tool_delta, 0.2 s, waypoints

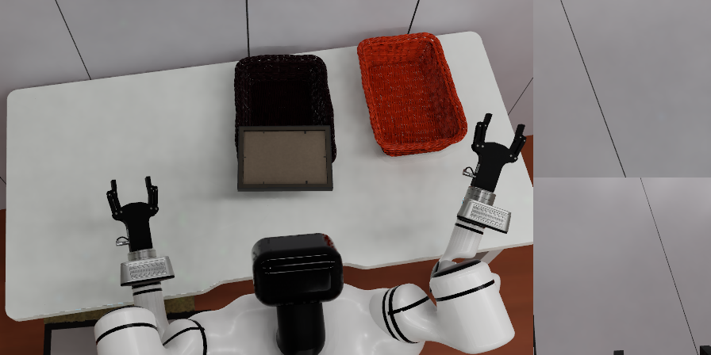R 474 1168 641, 32 -41 86, 95 16 -27, 62. L -273 1227 537, -19 -22 96, 92 31 25, 62. Camera 1402, 0 91 41, 100 0 0

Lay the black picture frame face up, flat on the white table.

L510526488494503508500
